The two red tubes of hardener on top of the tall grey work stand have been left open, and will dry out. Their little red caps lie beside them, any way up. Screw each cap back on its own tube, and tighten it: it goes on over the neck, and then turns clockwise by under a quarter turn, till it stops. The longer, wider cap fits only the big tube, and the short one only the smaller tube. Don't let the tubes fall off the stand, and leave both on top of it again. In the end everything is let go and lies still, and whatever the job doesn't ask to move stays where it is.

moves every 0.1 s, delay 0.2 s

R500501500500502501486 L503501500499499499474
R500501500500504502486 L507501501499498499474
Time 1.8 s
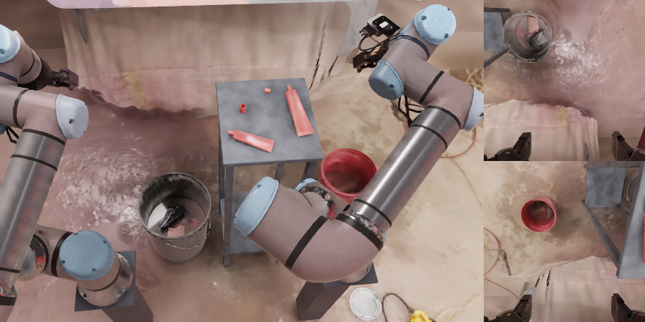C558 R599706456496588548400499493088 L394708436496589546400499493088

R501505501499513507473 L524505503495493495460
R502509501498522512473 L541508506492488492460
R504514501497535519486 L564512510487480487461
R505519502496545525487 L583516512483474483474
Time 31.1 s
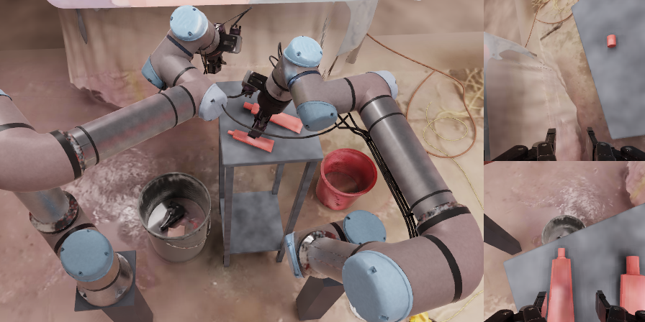C558 R520736425474596506532503595058 L499724483524582552484557419036

R499505497
R500503498
R500503499
R500502499
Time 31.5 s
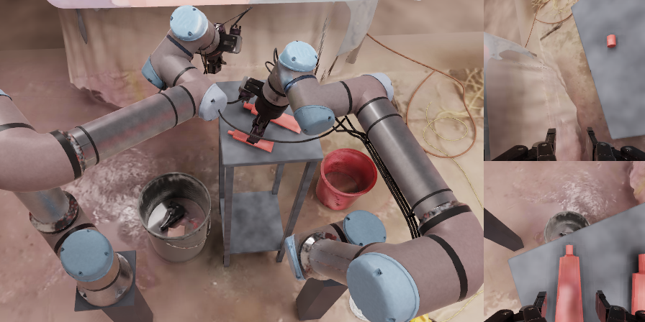C558 R520738423475597505532503595058 L499724483524582552484557419036

hold
hold
hold
hold
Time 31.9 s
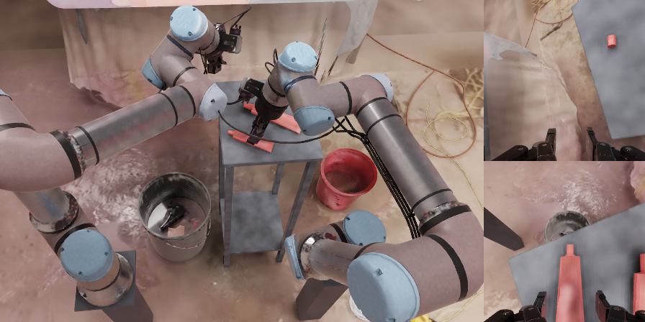C558 R520739423476597505531503595058 L499724483524582552484557419036

hold
R499504501
R498508501
R496517501
R494525502
R495523501
R496519501
R497511501500501499460
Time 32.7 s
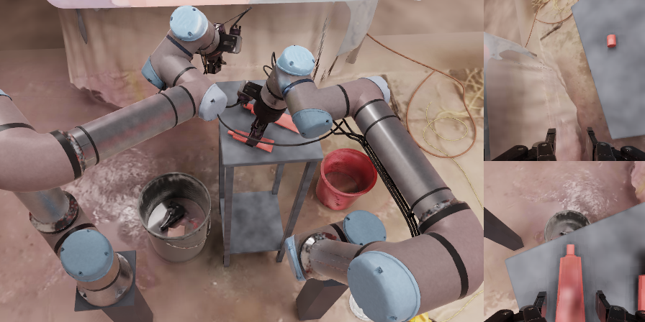C558 R519743424476597505531503595058 L499724483524582552484557419036

R499506500500501499460
R499502500500501500460
hold
R500500500500500500460
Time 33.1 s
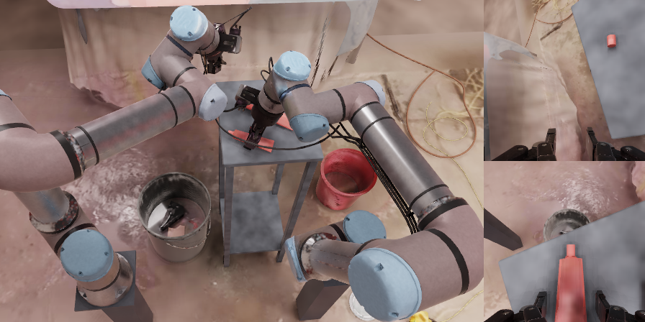C558 R518746424476597505532503595043 L499724483524582552484557419036

R500500500499500500465
R500495500499500500465
R500490500499500500465
R501474500
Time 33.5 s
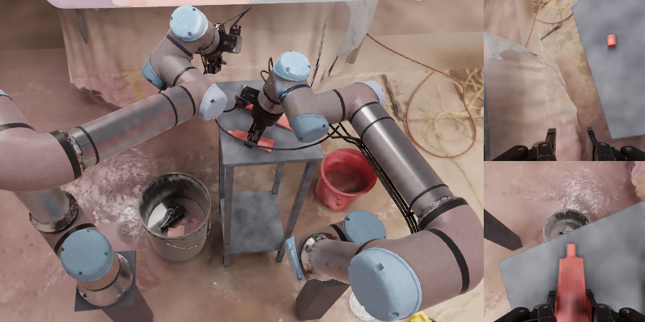C558 R518746424476597505532503595035 L499724483524582552484557419036

R502458501
R514448500497503499490
R524443500495505499490
R544438498491510497490 L503501499499499501500
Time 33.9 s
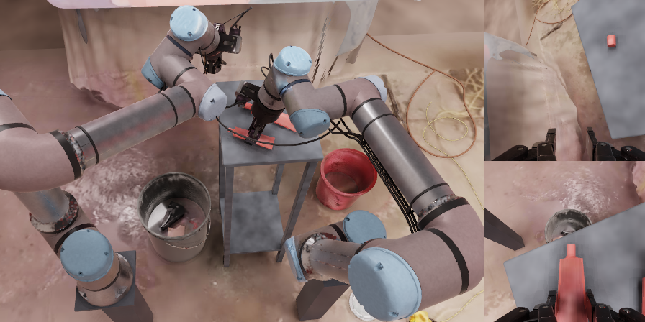C558 R519739423476597504532504595035 L499724483524582552484557419036

R559435497487513497490 L506502497498499502500
R572431496484516496490 L522507491490498507500
R581428495482518495490 L538512485483498512500
R585427494480519495490 L559519476472496519500
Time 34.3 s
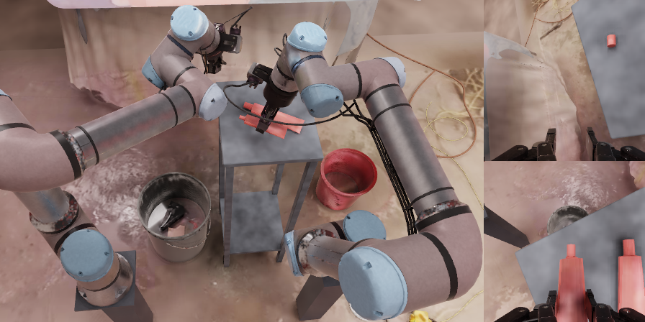C558 R530725423479598497540511591035 L500724483523583552484555418036

R588426493480520495490 L575524468464495524500
R583430493481519495490 L580528465462495526500
R578434493482518496490 L580531464462494527500
R561448494486514497490 L563533470469495522500
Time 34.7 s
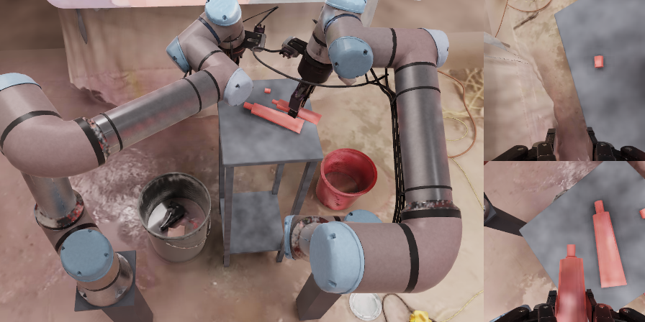C558 R550708422481597484555524580035 L515729477507595531479532407036

R546461495489510498490 L547534476477496517500
R529475496493506499490 L530528484485498510500
R517485498496503499490 L517521491492499506500
R509492499 L510514495496500503500
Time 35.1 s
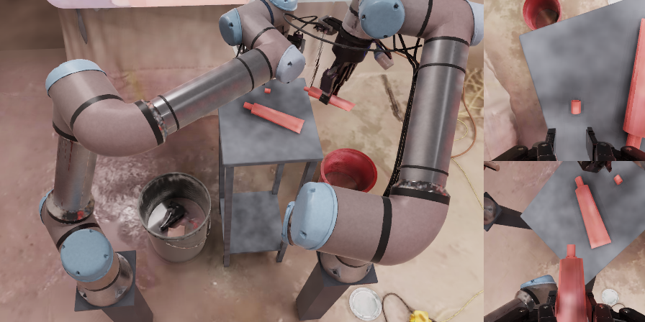C558 R564696421481595475564531570035 L529736470489599507480505402036

R504495500 L505508497
R502497500 L503505498
R501498500 L502503499
L502502499
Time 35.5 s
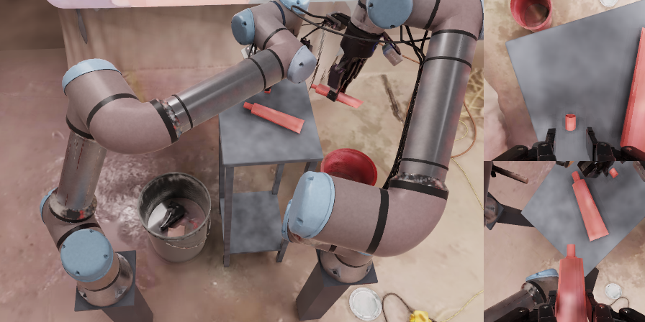C558 R566694420481595474565532569035 L531739469487599504480501402036

L502502500
hold
hold
hold
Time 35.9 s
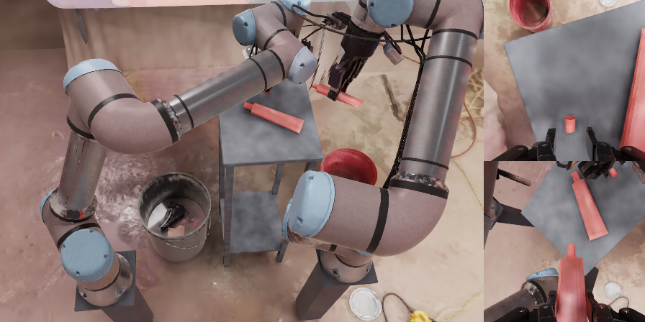C558 R566694420481595474565532569035 L531740469486599504480501402036

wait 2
L499504500
L499508499
L498517499499499500500
L498524499
L498521499
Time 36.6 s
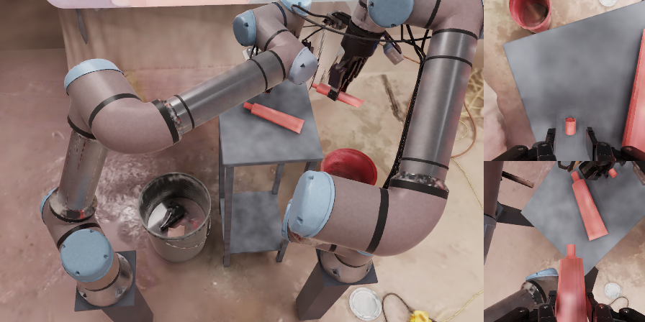C558 R566694420481595474565532569035 L532741469486599503480501402036

L498516500
L498510501500499500464
L499505501500500500464
L499503501500500500464
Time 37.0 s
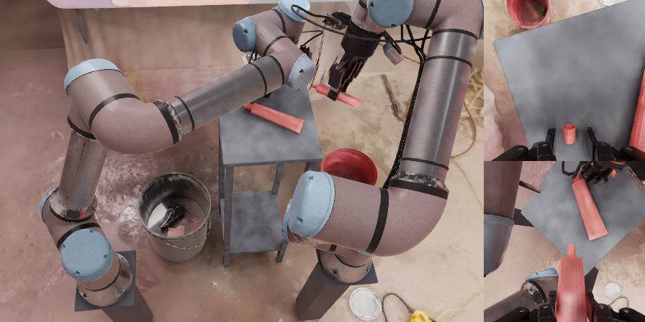C558 R566694420481595474565532569035 L531746469486599503480500402036

hold
L499500500500500500477
L499500500500500500486
L499495500500500500486
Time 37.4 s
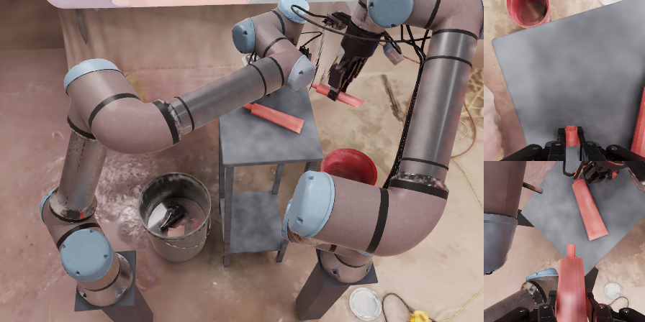C558 R566694420481595474565532569035 L531746469487599503481500402014

L499490500500500500486
L499474499
L499458498501501499490
L497447488505504496490
L493440478508507492490
R497500500 L488434461515512486490
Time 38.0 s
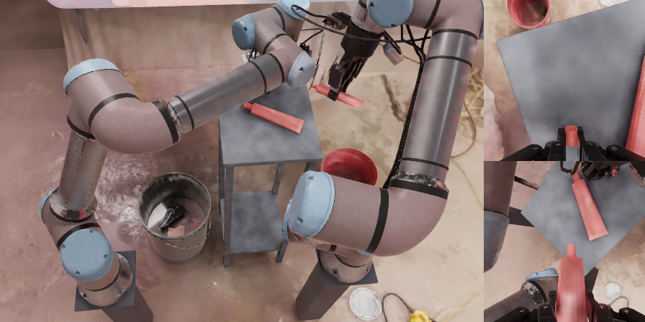C558 R566694420481595474565532569035 L531741469487599503481500402014

R493500499 L483431447520517481490
R475500498 L480427435525521477490
R458500496 L477424427528523474490
R437501494 L476425425529524474490
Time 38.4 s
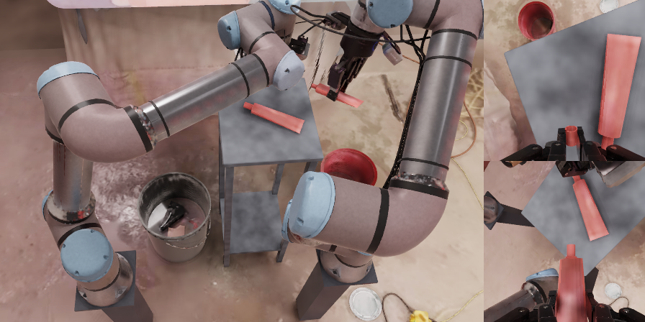C558 R565694420481595474565532569035 L528725459500599516471515406014

R421501492 L475427425528523474490
R422501492 L478438436524520478490
R428500492 L482449448520516481490
R448499494 L487465464513511487490
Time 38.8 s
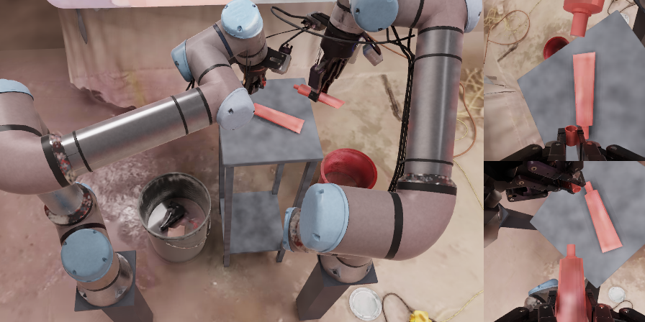C558 R550694419481595474565532569035 L523708441526590536460544419014

R465499496 L492477478508507492490
R480499498 L495487487505504496490
R490500499 L498492494503502498490
R495500500 L499495497
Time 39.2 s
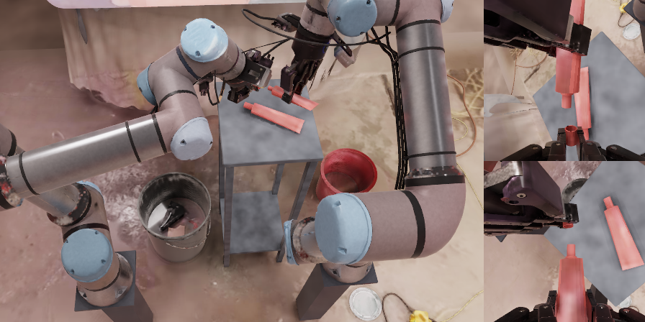C558 R538694418481595473565532569035 L520700433538582542459556428014

R498500500 L499496498
L499497499
L500497499
L500498499
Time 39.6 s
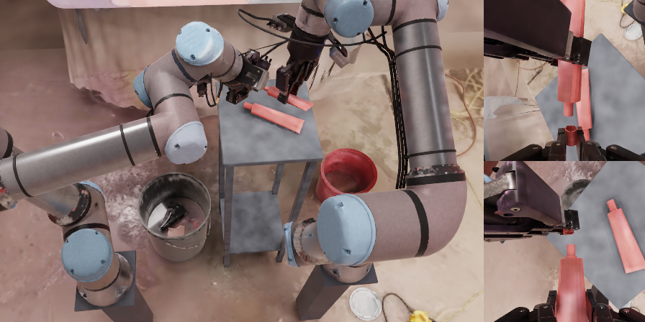C558 R537694418481595474565532569035 L519699433539581543459557429014

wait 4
L501500501
L502500501
L505499500501499501490
L508500499
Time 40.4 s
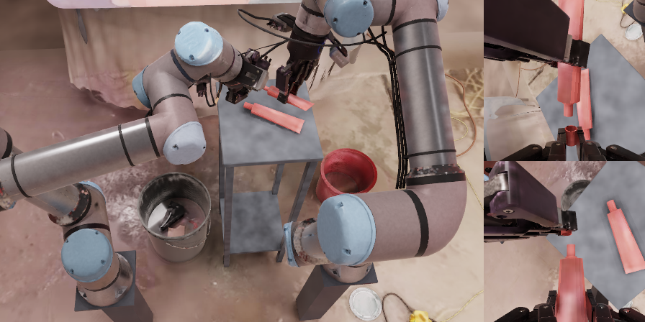C558 R537694418481595474565532569035 L519698432540581543459557429014

L510499496
L511498494
L512498492
L512498491
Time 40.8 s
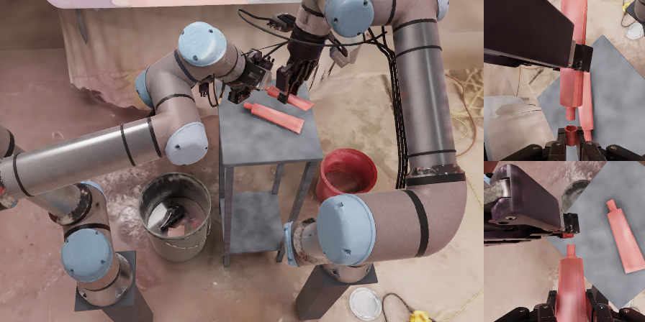C558 R537694418481595474565532569035 L521698432539581544459558430014

L511498492
L510498492
L507499495
L504500497
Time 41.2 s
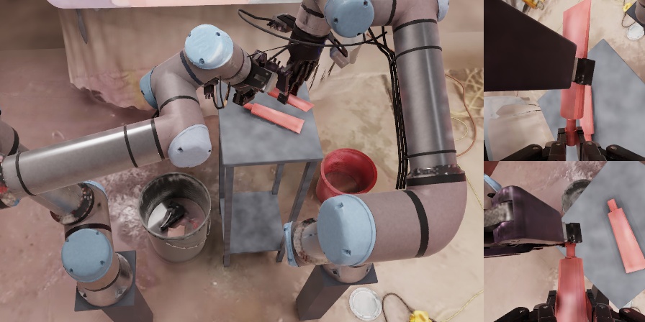C558 R537694417481595474565532569035 L524697430539581544459558430014

L502500498
L502500499
hold
hold
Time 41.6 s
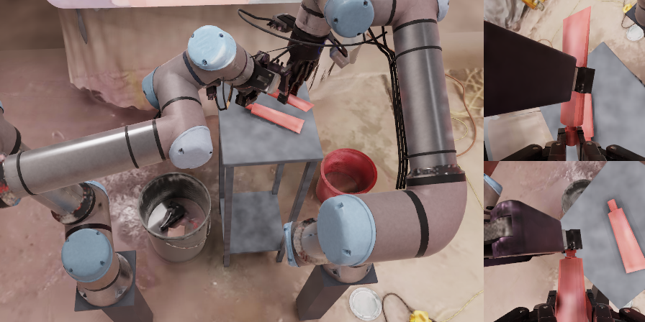C558 R537694417481595474565532569035 L525697429538581544459558430014

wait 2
R499500502499501501490 L501501499501500500490
R499500502496502504490 L501501499504499498490
R499500502492502506490 L502500499506499495490
R498499501486504511490 L502500499511497491490
R498499501482505515490 L502499499515496488490
R498498501478506518490 L502499499519495485490
R498498502476507520490 L502499499521495483490
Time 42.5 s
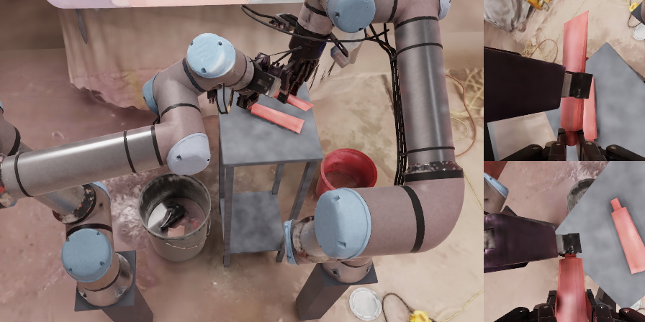C558 R537694418475591467564541564035 L525697429541576550462564433014

R497497502474507521490 L501498498522495482490
R497497502474507522490 L501498498522494482490
R497497502474508522490 L501498498522494482490
R497497503474508522490 L500499497521494482490
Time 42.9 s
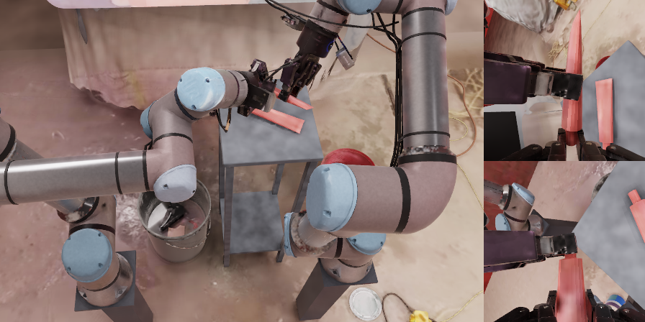C558 R536694417459577451559563550035 L526697429548560564475579444014

R497498503473508522490 L500499497521495482490
R497498503473508522490 L500499497522495482490
R498498503473508522490 L500499497522495482490
R500500500500500500490 L500500500500500500490
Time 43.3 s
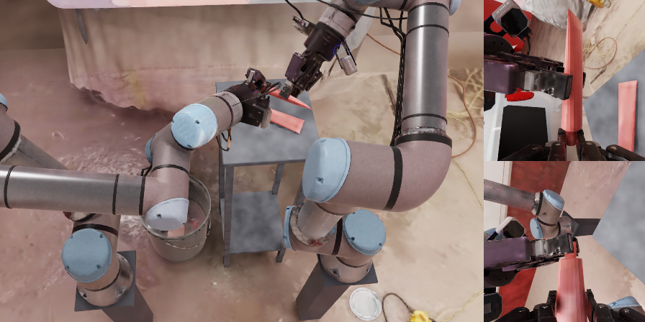C558 R536694417444556439548582531035 L526696429552539576491591459014

R500500500500500500490 L500500500500500500490
R501500500505499496490 L499501501496501504490
R501499499503499498490 L498500501495501503490
R502498499 L496500502497501502490
